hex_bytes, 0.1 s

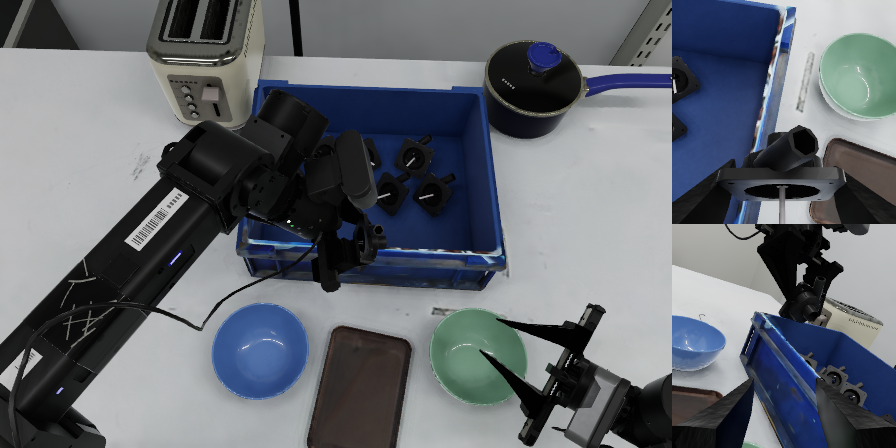R 184 607 153, -86 1 52, 47 -38 79, 39. L 30 578 265, 63 78 0, 12 -9 -99, 54. Camera 776, 0 90 44, 100 0 0

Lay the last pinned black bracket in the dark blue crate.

7F88157927B97A086A8A48287997FE83D7DE77BDAE
